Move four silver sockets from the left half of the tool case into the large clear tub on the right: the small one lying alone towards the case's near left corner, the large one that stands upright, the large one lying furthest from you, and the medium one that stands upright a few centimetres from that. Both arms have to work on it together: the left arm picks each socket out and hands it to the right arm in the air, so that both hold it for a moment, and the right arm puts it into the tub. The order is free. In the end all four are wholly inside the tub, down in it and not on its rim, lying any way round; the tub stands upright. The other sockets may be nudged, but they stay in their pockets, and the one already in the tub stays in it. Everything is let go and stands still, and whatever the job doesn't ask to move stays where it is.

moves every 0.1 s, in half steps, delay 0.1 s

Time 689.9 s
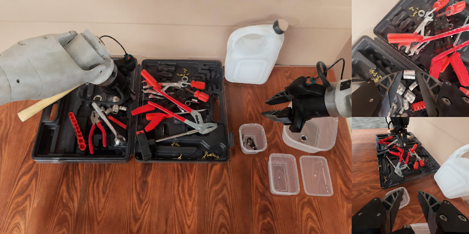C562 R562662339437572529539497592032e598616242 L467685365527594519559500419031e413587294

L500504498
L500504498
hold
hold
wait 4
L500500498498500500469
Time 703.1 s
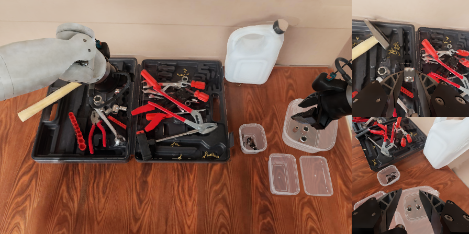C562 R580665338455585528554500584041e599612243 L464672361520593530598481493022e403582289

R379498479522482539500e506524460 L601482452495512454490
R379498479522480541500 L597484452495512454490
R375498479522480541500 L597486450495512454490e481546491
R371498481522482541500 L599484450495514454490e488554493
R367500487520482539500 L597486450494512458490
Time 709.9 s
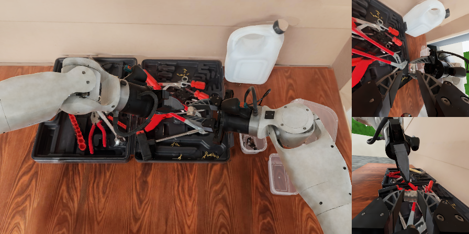C562 R512663338408526530529492595027e586636241 L503659337578561514563425480030e394595284

R616494490483524483490 L396514542514512529500e481492483
R630506501475532475490 L393526550516512535500e492496492
R633510511472538471490 L397526552518514539500
R627510515472540471490e529468472 L395528550518516541500
R621510515472540471490e517476483 L397526550518516541500
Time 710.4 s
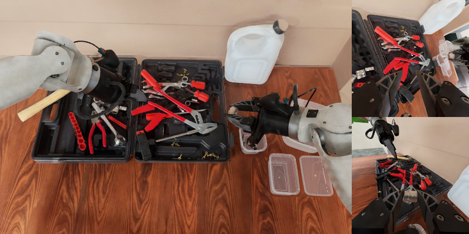C562 R541663338425549545553503585027e596627232 L477663347558580515578451461030e391592281

R613512516472540473490 L397528548518518541500
R611508516472540471490 L397528548516518539500
R615500522472540471490 L397530548516514539500
R621502523474538473490 L410538541514512531500
R628502527476538473490 L424546532509510526500
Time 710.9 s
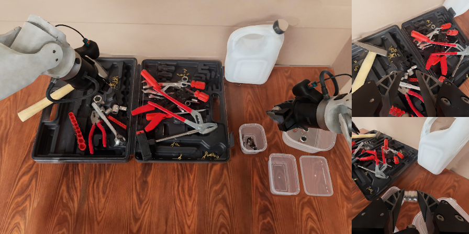C562 R572668341460578548581506558027e599621233 L451670360531593522581487442030e392589282

R609512520481532479490 L451556519507506520500e517494513
R587522515487522487490 L478562505505504514500e519500515
R554526507494512494490 L488550499500502508500
R530518504 L490536499
R510508501 L492522498
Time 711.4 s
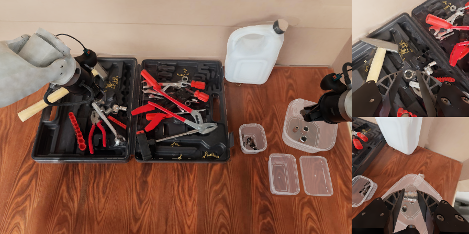C562 R595674344482588543592500539027e599618239 L444681364521594525579499438030e395589285

R502504500 L494512498
L496506498
L496506498
L496506498
L496506498
L496506498
L496506498
L496504498
hold
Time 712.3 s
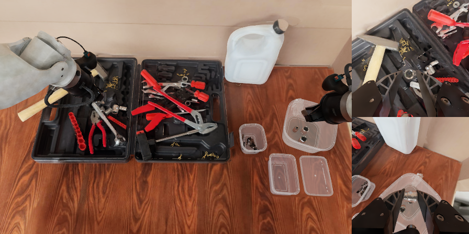C562 R596675344482588543592500539027e598618239 L443682363521595525579499439030e396590285

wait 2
R498516504 L500508502
R496530506 L502512502500502502500
R495558510 L502518500
R495576512 L502520500
R492564506 L500520500
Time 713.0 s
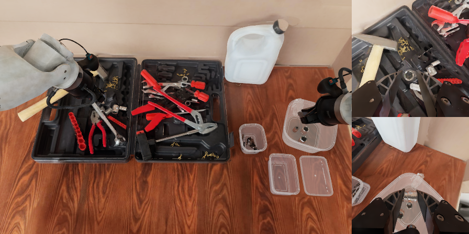C562 R596683346482588544592500539027e597621241 L443685364520595525578500438030e397590286

R494542502 L498518500e510494507
R498518502 L498510500e508490506
R500506500
hold
hold
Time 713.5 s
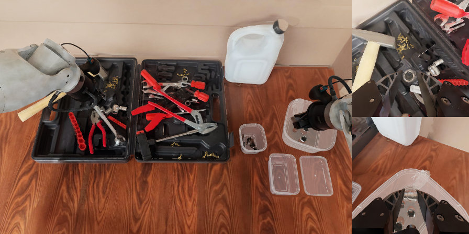C562 R594690347481588543592500539027e594624243 L443688364520595525578500438030e398590287

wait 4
R502500500500500498514 L500500500500500500470
R500500500500500498513 L500500500500500500470
R500500500500500500510 L500500500500500500478
L500500500500500500477
L500500500500500500477
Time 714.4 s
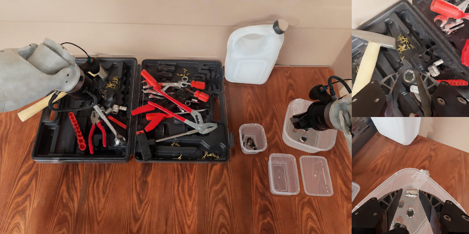C562 R595690347482588543592500539039e594624242 L443688364520595525578500438024e398590287

hold
R498486498 L500490500
R498472498 L500478500
R502438496 L502456500
R506408496 L502442500500500496490
R490398495506496502500 L514426501497496488490
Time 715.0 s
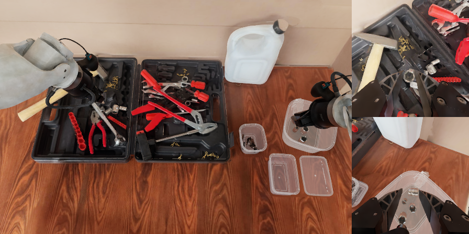C562 R594683345481589542592501539039e596622241 L443683363520595524578500438024e397588286

R472402494510490505500 L522418497495494482490
R431436484517478513500 L551432487495492476490
R403462479521472519500 L577452476493490474490e498482496
R386490468523464523500 L598474462486490469490e504494502
R382498469525460525500 L604486462486488465490
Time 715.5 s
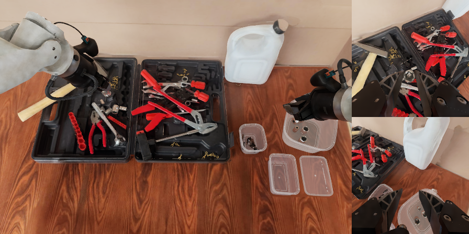C562 R577664344462578550583504556039e600619234 L456667359537591520581479445024e394584283

R388502466525460525500 L606494460484486461490
R386500468526458527500 L608496456484486461490
R386498470526458527500 L606494458484486461490
R382494473528460529500 L608494456484488461490
R375496479528460529500 L606496458484488465490
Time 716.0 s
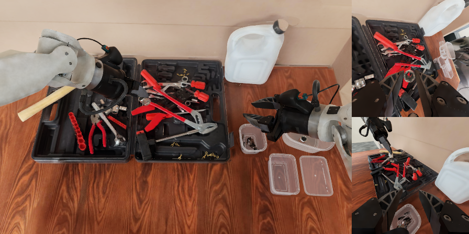C562 R548661337428551547555501583039e598625229 L484664350565575515573444461024e395588284

R369500483526462529500 L608496454484490467490
R372508503521468523500 L594496459489492475490e512544507
R381514521517474519500e425562560 L580496463491494482490e512542505
R405508525511486511500e437548548 L557494475495496488490
R423504522502496508500 L537496482498500492490
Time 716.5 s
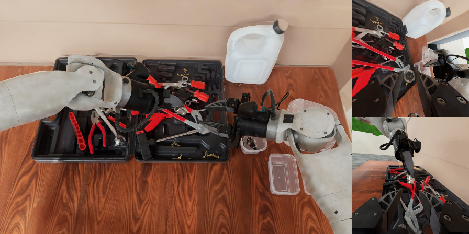C562 R518664336409528531530492595039e587637238 L507663341579560515561425474024e398596286

R451504517 L516498491
R465506512 L508498496
R482500507
R494498502
hold
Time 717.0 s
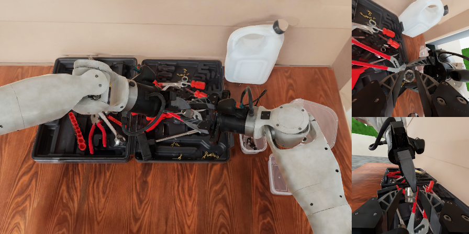C562 R509665339408526530529492595039e581641242 L510663340580558514560424475024e399597287

hold
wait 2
R500498502500500500462
R500500502500500500462
R500500502500500500476
R500500502500500500477
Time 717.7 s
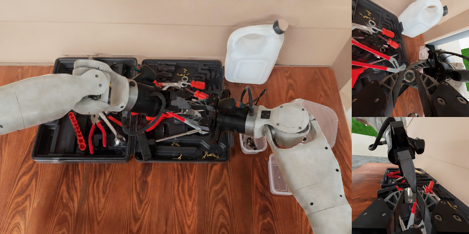C562 R509665339408526530529492595024e581641242 L510662340580558515559424475024e399598287

R500500500500500500477
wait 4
L500502500500500500516
L500502500500500500516
L500500500500500500513
hold
L488492501
L476484499
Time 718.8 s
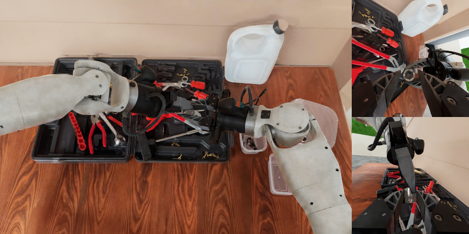C562 R509665339408526530529492595024e581641242 L510662339581558514559423475038e398597286

R514496495 L446462499
R526492491 L426446496
R561488483498504494490 L416438497
R589484475495506488490 L418438495
R621494479487510477490 L440454499
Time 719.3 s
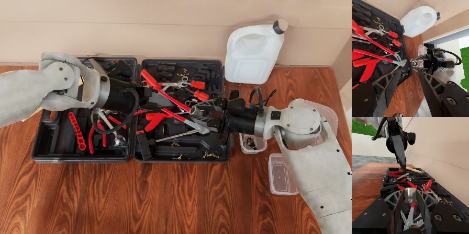C562 R516662337409528531530492595024e585638239 L495652336581558513559423475038e388593278

R635504484480512469490 L462468504e476502471
R642506492480516463490 L482484501e489506487
R644504498480518459490e537450490 L492496504
R642504498478518457490e530452498 L496502504
R640502500478520457490 L496502504
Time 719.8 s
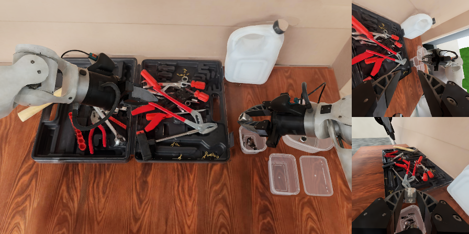C562 R550665333427560533541500591024e596626234 L488646335581557514559423475038e382592272

R640502500478518457490 L496502504
R640498502478518457490 L496502504
R638496504480518461490 L496502504
R636496504482516465490 L496502506
R620510503486514473490 L496502504
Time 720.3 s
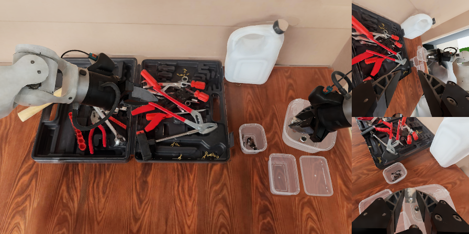C562 R585669332460588524555502584024e600616238 L488646335581557514559423475038e382592272

R598522503491512480490 L496502502
R560526499493506490490 L496502504
R532522500e501486510 L498502504
R512512501e502488504
R510496501
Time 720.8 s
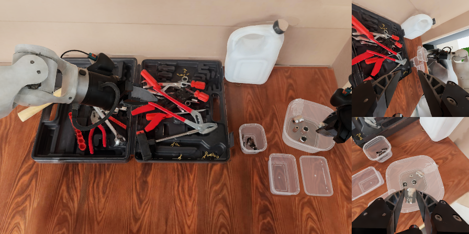C562 R603676331472594520560501580024e599612243 L488646335581557514559423475038e382592272

R504492504
R502496502
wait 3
R500512502
R498526504
R492548504
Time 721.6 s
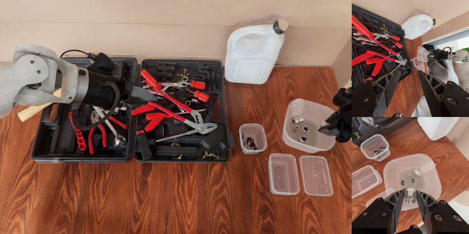C562 R604676332473594521560500580024e599612243 L488647336581557514559423475038e382592272

R486564505
R486556501
R488540499
R494520500
R496510498
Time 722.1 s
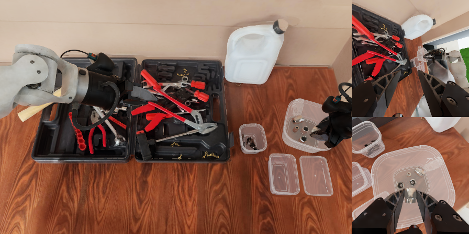C562 R603687333473594521560500580024e597616245 L488647336581557514559423475038e382592272

R496504498
R498504498
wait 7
R498500500500500500514
R498500500500500500512
R498500500500500500509
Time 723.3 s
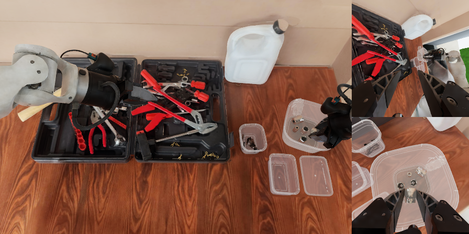C562 R603688333473594520560500580030e597616245 L488647336581557514559423475038e382592272

hold
hold
hold
R502490500
R504480498
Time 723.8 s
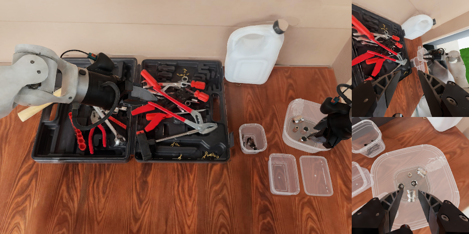C562 R602688333473594520560500580035e597616245 L488647336581557514559423475038e382592272

R508454496
R512432495
R516420497
R516420497
R514440499
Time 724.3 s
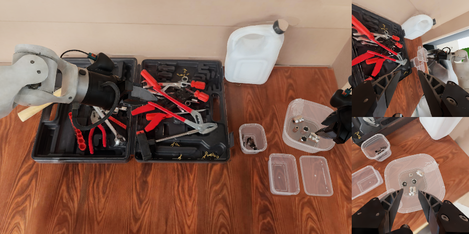C562 R603675331472594519560501580035e599612243 L488647336581557514559423475038e382592272

R510460501e510472493
R506480500e508478496
R508484504
R504490504
hold
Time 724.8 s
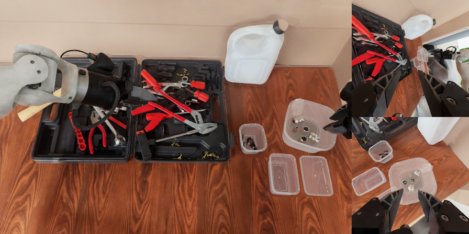C562 R605668331473594520560500580035e601608243 L488647336581557514559423475038e382592272

hold
hold
hold
hold
hold
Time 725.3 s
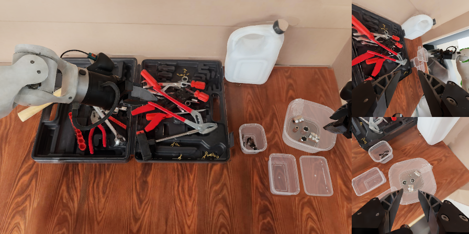C562 R605668331473594520560500580035e601607243 L488647336581557514559423475038e382592272

hold
hold
hold
hold
hold
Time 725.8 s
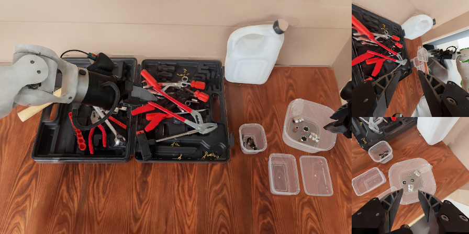C562 R605668331473594520560500580035e601607243 L488647336581557514559423475038e382592272

hold
hold
hold
hold
hold
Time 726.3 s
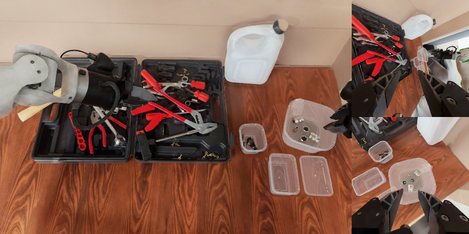C562 R605668331473594520560500580035e601607243 L488647336581557514559423475038e382592272

done
